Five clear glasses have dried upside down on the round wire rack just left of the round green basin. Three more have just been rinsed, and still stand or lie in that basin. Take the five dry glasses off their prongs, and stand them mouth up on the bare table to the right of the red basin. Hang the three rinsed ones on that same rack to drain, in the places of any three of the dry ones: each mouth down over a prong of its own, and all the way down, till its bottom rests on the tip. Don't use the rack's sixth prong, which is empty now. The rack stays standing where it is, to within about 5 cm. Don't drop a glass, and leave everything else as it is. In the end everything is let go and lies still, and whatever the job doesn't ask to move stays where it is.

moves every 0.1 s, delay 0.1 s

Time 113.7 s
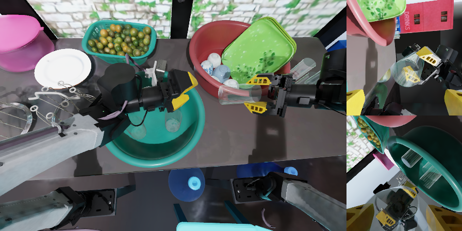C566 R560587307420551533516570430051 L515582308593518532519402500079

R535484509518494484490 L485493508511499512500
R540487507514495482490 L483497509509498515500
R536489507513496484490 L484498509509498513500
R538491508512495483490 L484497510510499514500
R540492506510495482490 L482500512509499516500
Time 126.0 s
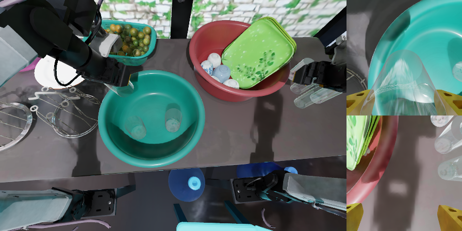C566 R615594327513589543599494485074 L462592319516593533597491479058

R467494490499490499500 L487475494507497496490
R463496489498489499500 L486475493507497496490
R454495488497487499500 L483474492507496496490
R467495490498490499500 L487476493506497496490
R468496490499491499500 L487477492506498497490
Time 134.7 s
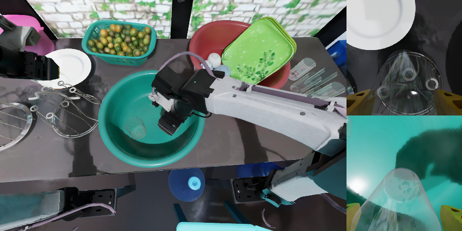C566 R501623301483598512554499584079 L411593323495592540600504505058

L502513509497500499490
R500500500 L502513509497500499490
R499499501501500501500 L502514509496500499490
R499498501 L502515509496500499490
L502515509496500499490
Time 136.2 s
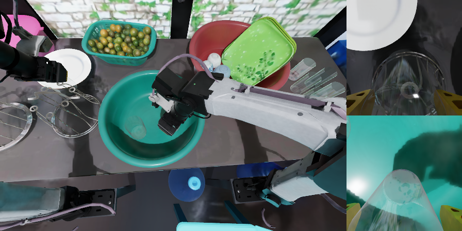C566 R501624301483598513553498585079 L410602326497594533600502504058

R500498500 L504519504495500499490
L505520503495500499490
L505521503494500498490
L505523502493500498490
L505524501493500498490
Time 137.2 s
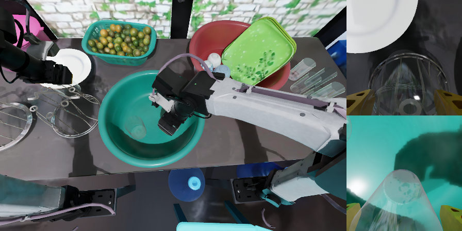C566 R501624301482598513553498585079 L410608327497596528600501504058

L505520500494500499490
L505517500495500499490
L505515500496500499490
L505515500496500499490
L505515499496500499490
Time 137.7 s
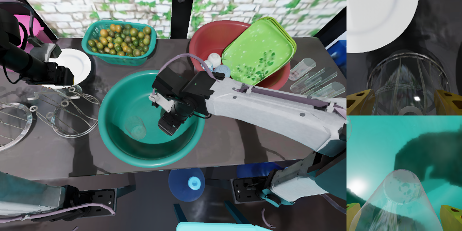C566 R501624301482598513553498585079 L410610327498596527600501504058

L505514499496500499490
L505512500496500499490
L503508500
L500500500500500500490
hold
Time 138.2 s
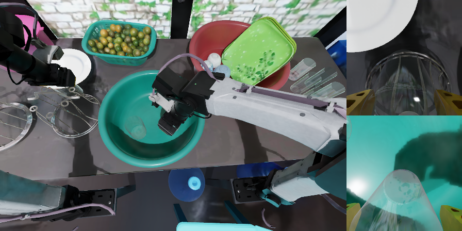C566 R501624301482598513553498585079 L410611327497597526600502504058

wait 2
R500500500500500500469 L500500500500500500521
R500500500500500500469 L500500500500500500521
R500500500500500500486 L500500500500500500513
R500500500500500500489
R500500500500500500489
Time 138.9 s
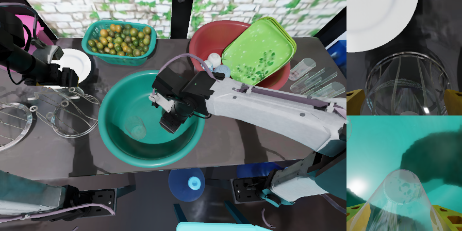C566 R501624301482598513553498585059 L410611327497597526600502504077

R500500500500500500489
R498480501501500501490 L500487500
R496460503502500502490 L500474501502500500500
R493447505502501508490 L499461502
R484438510503503516490 L499455502504500501500
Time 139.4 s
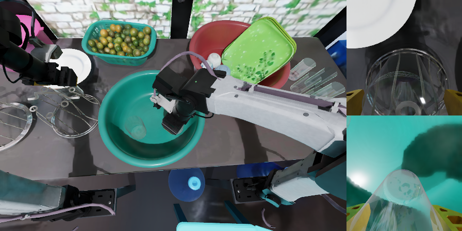C566 R503621300486598510553499585059 L411608326497597524600502504077

R485447509501505519490 L504455497505498496500
R485459507499507521490 L508458492507496491500
R485469509497509522490 L515466488509493484500
R487474507496509522490 L520467486512491480500
R490480503493508521490 L522469484513490477500
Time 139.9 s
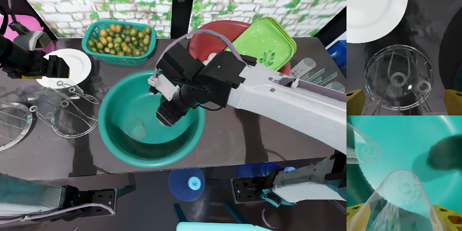C566 R497605302462591514557511582059 L414594324506595529599491509077

R490482502492507522490 L525476483512490475500
R488481503492507522490 L526480485511490474500
R488480503492506522490 L527482485510490473500
R488479502492505523490 L528480485510490472500
R488479502491505523490 L527480485510491472500
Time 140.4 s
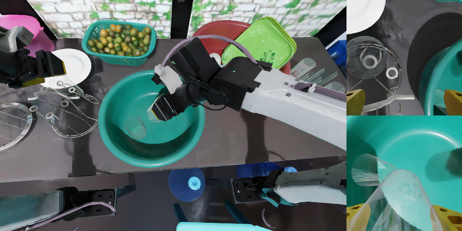C566 R493601304441580514557529577059 L421587319525587543592465517077

R489480502491504522490 L528480485510491471500
R488479502491503522490 L528481484509492471500
R488480501490502522490 L528481483508493470500
R489480501490501523490 L527481483507493470500
R489480501490500522490 L527483484506494469500
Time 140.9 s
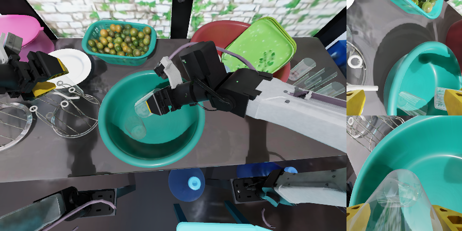C566 R487596306421560513549549572059 L429580315543569558574436521077

R490480501489499522490 L527484483505495469500
R489480502490499522490 L526487483503496468500
R489483502489498521490 L525488482502497468500
R489488502488497519490 L524491483500499467506
R488494504487496518490 L523494482499501467506
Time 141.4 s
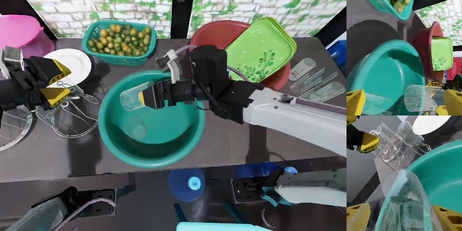C566 R481586307405530509527566570059 L436576310559544568545412518080

R488500505486495517490 L521499483496504467505
R489502506486495516490 L520502483494506467500
R490502506486495515490 L523504485493508470500
R492503507487495513490 L525504485492508473500
R493505507488496510490 L525504486491508477500
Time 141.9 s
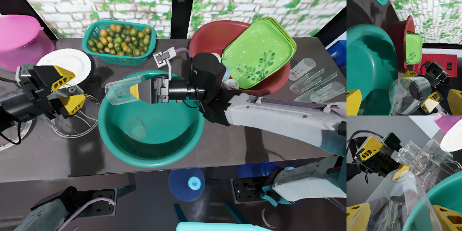C566 R476583308400505503505574567059 L440578308571523566518403514085

R497507507490497504490 L519502487490506483500
R498505507492498504490 L516500490491505487500
R497499507495498506490 L514496494496503492500
R497499508495499506490 L515495495497503493500
R497502508495499504490 L513498496496502494500
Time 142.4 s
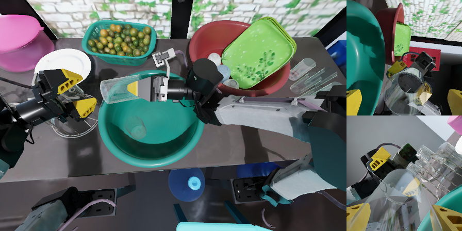C566 R474582308400494498494579562059 L446578306578513561503402517085

R496500508496499505490 L510499498496501495500
R496497508497498506490 L509500499497500496500
R495497508496498506490 L509499500498500497500
R496497508497499504490 L506501499497500497500
R496496509498500502490 L503501499497499498500
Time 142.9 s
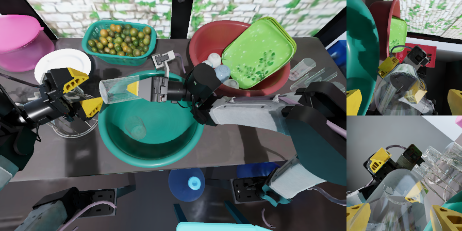C566 R473583308401487496487581558059 L450577306580510559499402518085

R497494509 L501502499
R497493509
R497493509 L501501498
R497493509 L501501498
R497494507 L501500498
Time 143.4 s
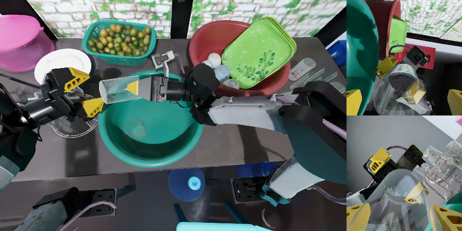C566 R473583309401486496486581557059 L450578307579510560497402521085

R499496505
R500498504
R500499503
R501499503
R501500503
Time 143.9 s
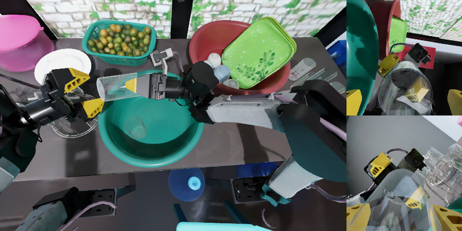C566 R472582309401485496486581557059 L450577306579510560497402520085

R501500502
hold
hold
hold
L509500501
L516500502500501500500
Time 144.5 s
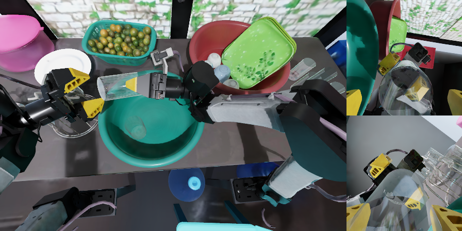C566 R472582310401485496486581557059 L451577306580510559498402520085

L517500503
L513500505
L510500505500499499500
L508499506500498499495
L506501506499498499495
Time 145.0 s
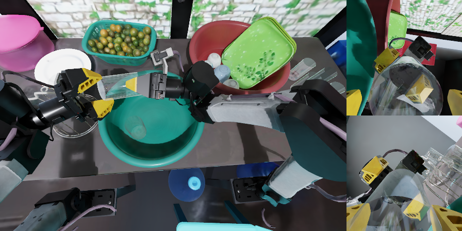C566 R472582310401485496486581557059 L458577306581510557498402519084

L506502507498497499500
L506502507499497500500
L505502508499497500500
L502502507
L500502506
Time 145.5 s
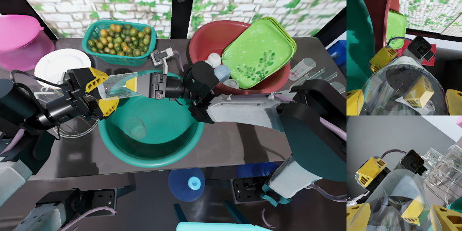C566 R472582310401485496486581557059 L461577307581510558498402519080

L499502505
L499501504
L499502503
L499502503
L499501503
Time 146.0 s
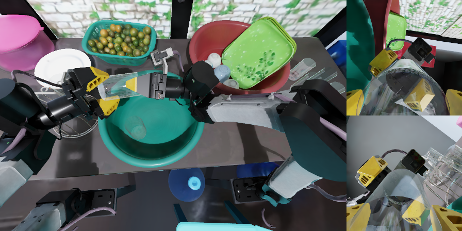C566 R472582310401485496486581557059 L461577308580510559498402519080

hold
hold
hold
hold
L500499500500500500467
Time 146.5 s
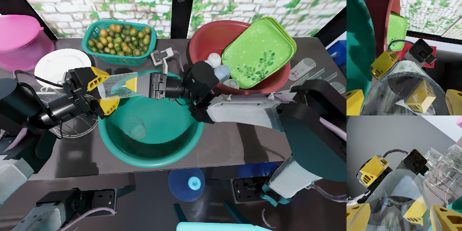C566 R472582310401485496486581557059 L461578308580510559497402520080

L500499500500500500467
L500499500500500500486
L500500500500500500490
L500500500500500500490
L500500500500500500490
R500499500500500500527
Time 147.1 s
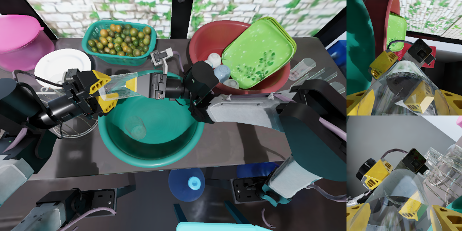C566 R472582310401486496486581557059 L461577309580510559498402519059

R500499500500500500527
R506500502500500500516 L491499499
R512501503 L483497498501499500490
R518502503500501498500 L476493493503499503490
R521506499499500495500 L474489489507500507490
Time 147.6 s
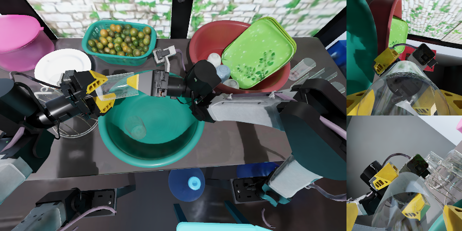C566 R474581312401484498486579559085 L457579309578512562496403524059

R515506490501500491500 L478480484514501515490
R507504485504500487500 L482470484521502521490
R500507482507500485500 L484465484526503526490
R496508481510500484500 L483466486528503529490
R493509482512501484500 L481471488527504531490
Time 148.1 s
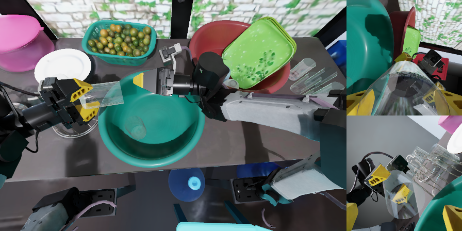C566 R478584312400504503504583556085 L448580302571527565513404526059

R490504483514500484500 L479474490526504532490
R489497487515500485500 L477475492526505533490
R489493489516500486500 L477476492526505533490
R490494489516499486500 L476477494525507533490
R490497489516498486500 L476479494522508533490
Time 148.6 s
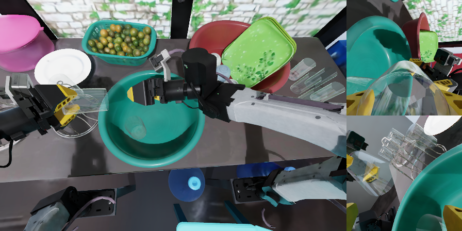C566 R475590307404528505525575561085 L441578297562539568541410514059

R490498490515497485500 L475480496521510533490
R490498490515497485500 L474480497521511533490
R490498490515496485500 L474481498520512533490
R490503490513496484500 L474482499519513533490
R490507491512495483500 L474483500517515532490
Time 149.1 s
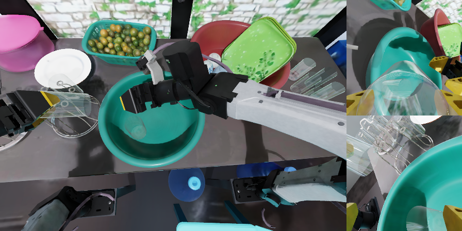C566 R473590304413548508539559571085 L433577292551551569570428502059

R490512491511495482500 L474483500516516531490
R490515491511494482500 L474484502515517531490
R490515491511494482500 L474484503515517531490
R491513492510493482500 L474485503513517530490
R491513492510493482500 L474487503511517528490
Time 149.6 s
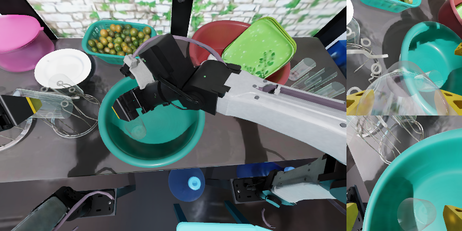C566 R470592301428569511548538579085 L422576290542563565589459482059

R491513492510492482500 L474488505509518528490
R491514491510492482500 L473488506508518527490
R492514491509492482500 L474488506507518526490
R492514491509492481500 L473489506506518525490
R493519491509491481500 L474490507505518525490
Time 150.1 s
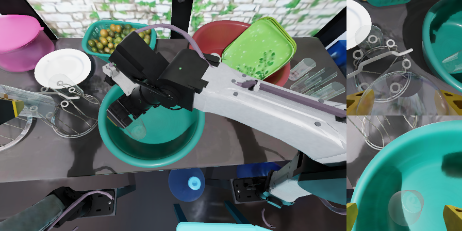C566 R467595298446583514549517585085 L412577290534574558592487462059

R493523491509491482500 L474491508504518524490
R496521493506493487500 L483492506504514517490
R498520494504495490500 L488498504503511513490
R500519494502496493500 L492501503502509509490
R499519493501496493500 L493502504501508507490
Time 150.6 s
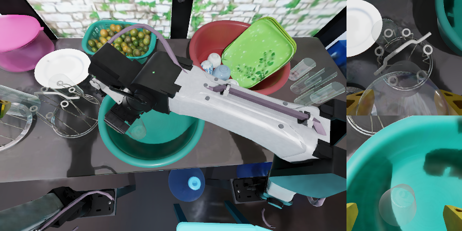C566 R466600298458589519546503589085 L404580290527581552586505449059

R499521491500496493500 L494503505501507506490
R499523490500496493500 L495501505502506505490
R499521490499496494500 L495500505503506505490
R500521490499496494500 L496501506503506504490
R500524490499497494500 L496502506502506504490
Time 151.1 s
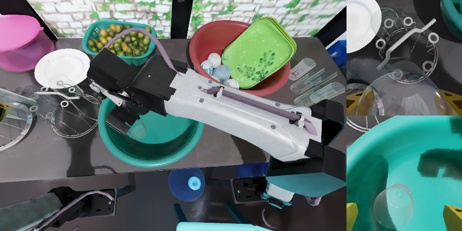C566 R465602298460589521545499589085 L401583290524584548582508444059

R500524489498497494500 L498501505502505503490
R502524488498497493500 L500500505502504502490
R502524488497497493500 L502498505503503501490
R502523488497497494500 L503497505503503500490
R502523488497497494500 L503497505503503499490
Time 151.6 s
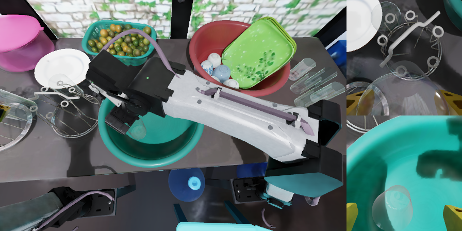C566 R465603298460589522545498589085 L400584290522586546581510442059

R503522488497497494500 L503497505503503499490
R502518490497497495500 L503497505504503499490
R502511494498498497500 L504496505504502499490
R502505497 L504496504503502499490
R501502498 L503497502
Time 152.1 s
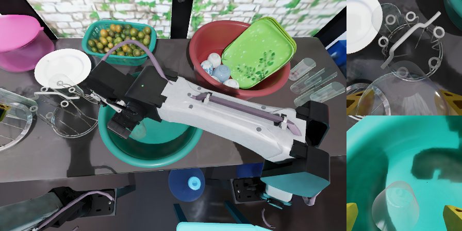C566 R465608296464591520543498590085 L400584291523585547580511441059

R501500498 L502497501
L501498501
hold
hold
R500498500
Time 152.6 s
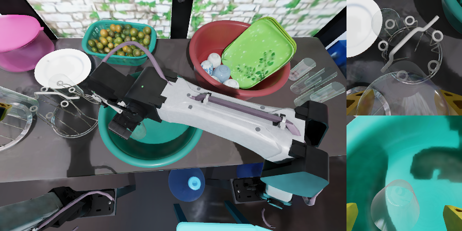C566 R465609296465592519543498590085 L401584291524584548579511440059

hold
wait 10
R501501499 L500502500
R502504498500499500500 L500503500
R503505497 L501505500
R501502497501498502500 L501506500
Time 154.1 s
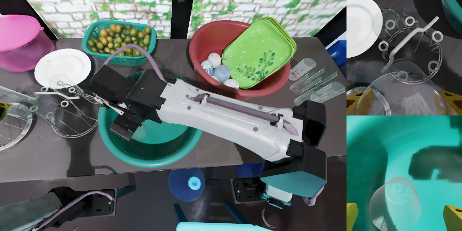C566 R466611295467593518542498590085 L401584291524584548579511440059

R501499497502498503500 L501508499
R501496496502498503500 L502510498
R501494496502498503500 L503511498
R500495496502498504500 L504510497498499498490
R500496495501498504500 L504510497
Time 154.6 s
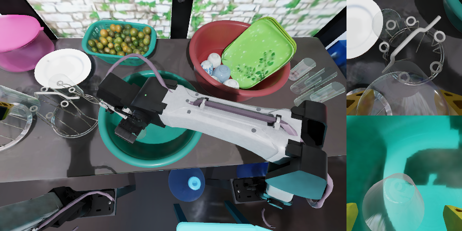C566 R468616294466593518541497591085 L401585292524584548579512440059

R500495496501498503500 L503509497
R498496497501498503500 L503510497
R496496498502499504500 L502510498
R496498499502499504500 L502511498
R497498499502499503500 L502511498498499500490
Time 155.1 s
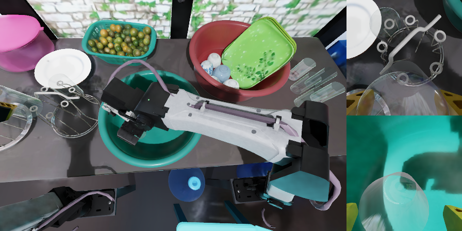C566 R468619293466592517540498592085 L401587292525584548579511440059

R497498499502499503500 L502512497
R496499499502499503500 L501513497
R496499499501499503500 L501513496497499500490
R496499499501499503500 L501513496497499500490
R496501499501500503500 L500514497497499500490
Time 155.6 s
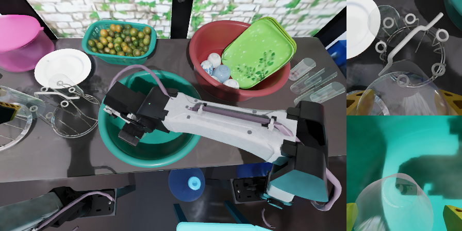C566 R468621293464592518539498592085 L401589293525585547579511439059

R497502499 L500516497497498500490
R497503499 L500516497496498500490
R497503499 L500517497496498500490
R497502500 L499517497496498500490
R497500499 L500518497495499500490
